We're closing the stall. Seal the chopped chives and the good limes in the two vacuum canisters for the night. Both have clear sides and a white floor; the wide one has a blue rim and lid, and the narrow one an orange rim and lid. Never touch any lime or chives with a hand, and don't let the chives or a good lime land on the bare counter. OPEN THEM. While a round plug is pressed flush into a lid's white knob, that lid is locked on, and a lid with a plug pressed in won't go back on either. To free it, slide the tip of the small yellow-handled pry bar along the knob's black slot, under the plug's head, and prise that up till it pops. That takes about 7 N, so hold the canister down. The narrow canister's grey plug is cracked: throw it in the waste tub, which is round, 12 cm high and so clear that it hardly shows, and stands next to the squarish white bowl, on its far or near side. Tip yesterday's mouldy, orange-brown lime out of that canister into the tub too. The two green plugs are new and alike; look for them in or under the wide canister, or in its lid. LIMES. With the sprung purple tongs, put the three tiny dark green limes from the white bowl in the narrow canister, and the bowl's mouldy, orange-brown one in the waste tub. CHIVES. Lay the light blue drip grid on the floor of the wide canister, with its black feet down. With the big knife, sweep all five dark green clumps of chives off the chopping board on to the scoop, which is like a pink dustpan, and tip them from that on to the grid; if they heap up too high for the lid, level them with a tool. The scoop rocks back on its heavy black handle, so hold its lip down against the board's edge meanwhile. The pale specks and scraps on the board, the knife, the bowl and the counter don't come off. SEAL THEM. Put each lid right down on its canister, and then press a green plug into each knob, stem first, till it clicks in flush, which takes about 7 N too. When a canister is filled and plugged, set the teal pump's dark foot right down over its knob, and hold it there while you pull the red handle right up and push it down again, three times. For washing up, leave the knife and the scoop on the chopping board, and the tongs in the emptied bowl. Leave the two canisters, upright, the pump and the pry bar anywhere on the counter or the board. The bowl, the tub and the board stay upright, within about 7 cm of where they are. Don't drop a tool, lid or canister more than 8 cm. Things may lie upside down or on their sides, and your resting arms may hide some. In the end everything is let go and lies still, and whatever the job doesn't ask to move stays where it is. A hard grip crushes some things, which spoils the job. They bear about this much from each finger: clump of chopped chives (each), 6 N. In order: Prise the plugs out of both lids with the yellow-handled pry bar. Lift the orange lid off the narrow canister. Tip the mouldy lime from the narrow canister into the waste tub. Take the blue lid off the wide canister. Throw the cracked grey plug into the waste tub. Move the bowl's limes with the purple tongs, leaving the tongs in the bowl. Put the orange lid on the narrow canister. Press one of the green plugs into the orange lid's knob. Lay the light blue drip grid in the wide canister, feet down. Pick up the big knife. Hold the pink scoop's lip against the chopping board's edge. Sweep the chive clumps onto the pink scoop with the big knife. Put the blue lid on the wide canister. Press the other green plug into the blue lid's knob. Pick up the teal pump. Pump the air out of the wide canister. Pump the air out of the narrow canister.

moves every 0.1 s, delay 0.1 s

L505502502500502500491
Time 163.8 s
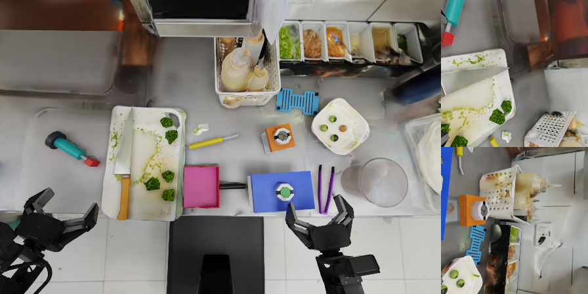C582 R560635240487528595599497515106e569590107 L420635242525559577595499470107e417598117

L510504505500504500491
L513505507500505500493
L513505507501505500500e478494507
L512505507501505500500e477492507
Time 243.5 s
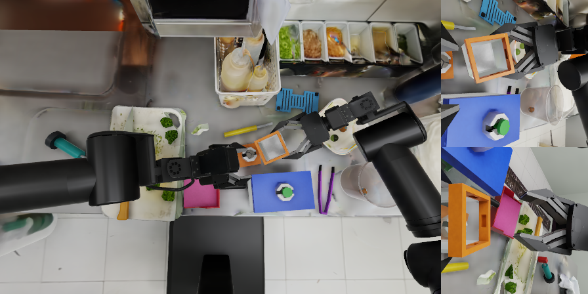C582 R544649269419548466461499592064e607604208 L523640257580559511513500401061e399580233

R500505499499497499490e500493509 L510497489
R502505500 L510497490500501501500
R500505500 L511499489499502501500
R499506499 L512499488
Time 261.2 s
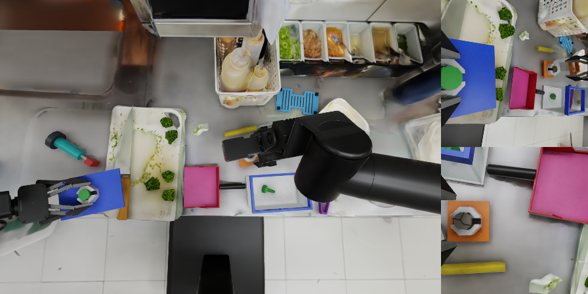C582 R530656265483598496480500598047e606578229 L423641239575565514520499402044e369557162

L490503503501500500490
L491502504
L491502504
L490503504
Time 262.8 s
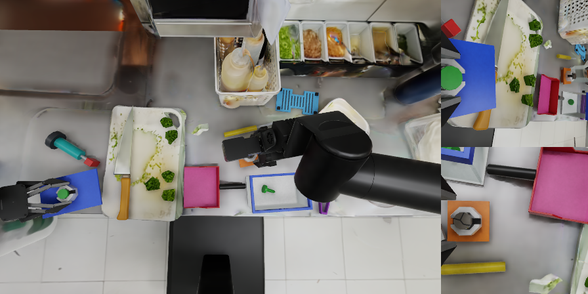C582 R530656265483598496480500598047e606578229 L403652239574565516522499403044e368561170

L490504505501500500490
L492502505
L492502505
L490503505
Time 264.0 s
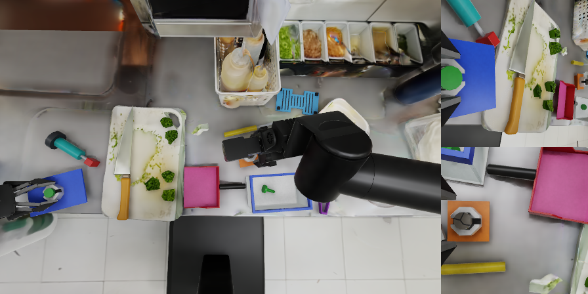C582 R530656265483598496480500598047e606578229 L388660239574565518525499403044e368567181

L494506504
L495506504
L496505504
L496504503
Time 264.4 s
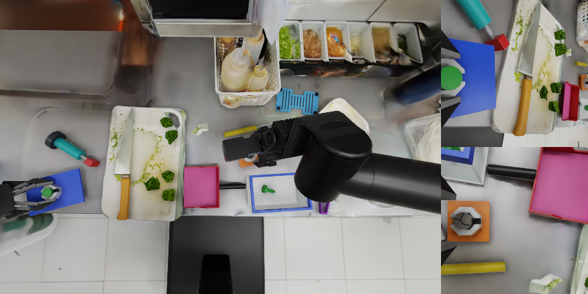C582 R530656265483598496480500598047e606578229 L384663240574565518525499403044e369570185

L497504503501500500490
L498503504
L498501505
L499501505
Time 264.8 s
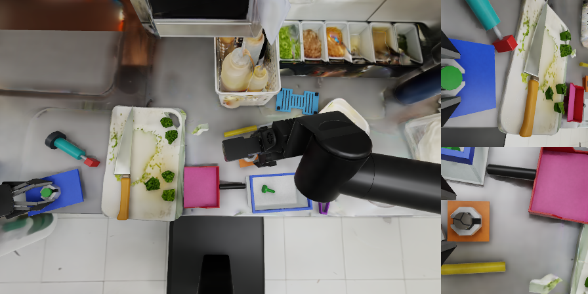C582 R530656265483598496480500598047e606578229 L382665239573566518525499403044e370573188

L501502504
L503502504
L503502505
L503502505
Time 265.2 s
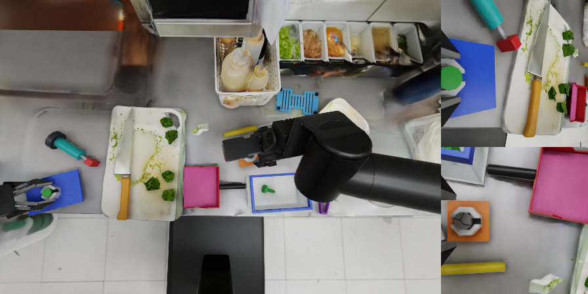C582 R530656265483598496480500598047e606578229 L381667239573566518525499403044e371575190

L503502505
L502501505
L503501505
L503502505
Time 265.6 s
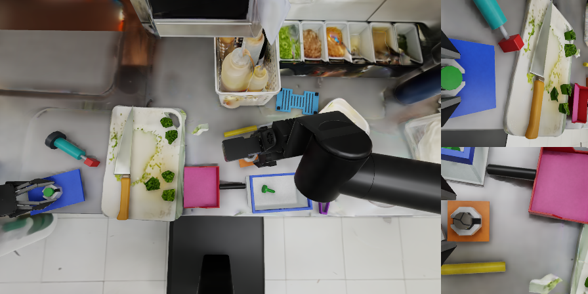C582 R530656265483598496480500598047e606578229 L381669239573566518525499403044e372576191

L503502505
L503502504
L503502504
L503501505
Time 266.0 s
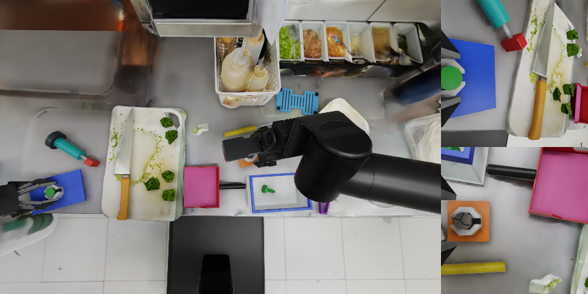C582 R530656265483598496480500598047e606578229 L381670239573566518525499403044e372578192

L503499505502500499519
L503499505502500499519
L503498505501501499515
L504498505
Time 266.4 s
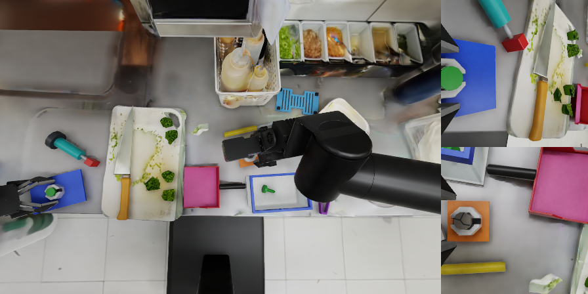C582 R530656265483598496480500598047e606578229 L381671239573565518525499403059e373579192

L503497506
L502498505
L502498503
hold
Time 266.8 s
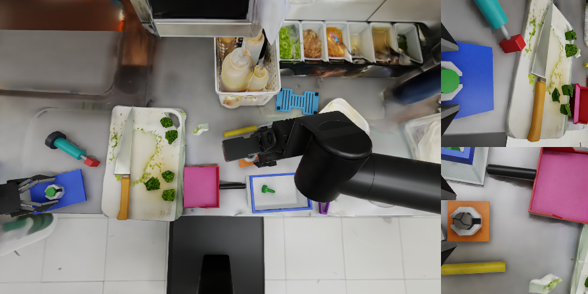C582 R530656265483598496480500598047e606578229 L382671240574565518525500403061e373580193

hold
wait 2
R498507500
R497515500501501500500
R498513498
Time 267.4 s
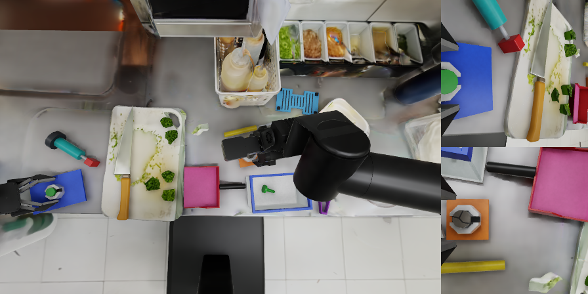C582 R529657266483598497481499598047e605578229 L382670241574565518524500403061e373579193

R499512496
R499512499
R498513497
R499508498
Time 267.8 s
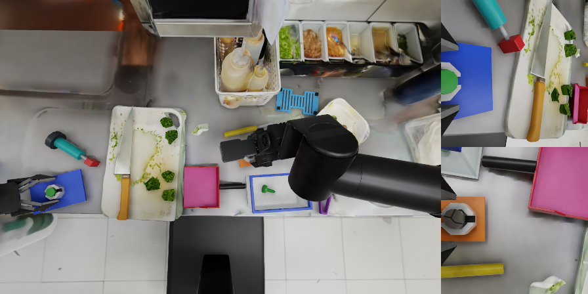C582 R529662266483598498481499598047e604581229 L382670241574565518524500403061e373579193

R499506498
R499507499
R499509498
R499509498
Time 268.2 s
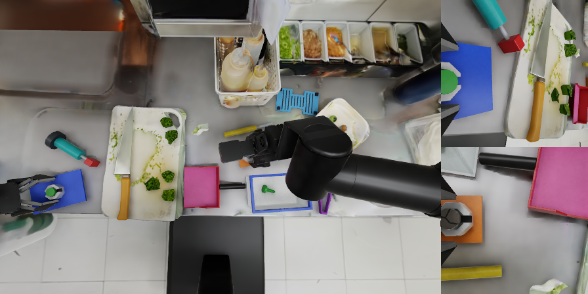C582 R528664266483598498481499598047e603582229 L382670241574565518524500403061e373579193

R499509498
R499506498499500500465
R500503499499500500465
R500501499500500500477
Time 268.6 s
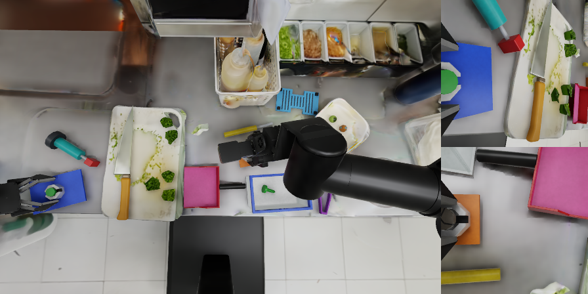C582 R528667266483598497481500598030e602583229 L382670241574565518524500403061e373579193

R501501499500500500489
R501501499500500500489
R501501499500500500489
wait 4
R500489499
R500477499
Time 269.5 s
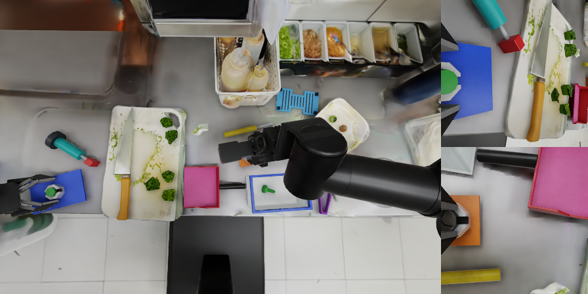C582 R528667265483598497481500598024e603583229 L382670241574565518524500403061e373579193

R499469503
R499468505
R507464502501503500490
R514460500501507501490
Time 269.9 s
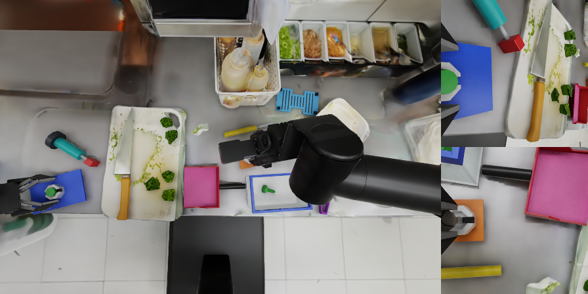C582 R529656264483598496482501598024e605579229 L382670241574565518524500403061e373579193

R521460499502510502490
R526462498502511501490
R528468498502511501490
R528472497502510502490
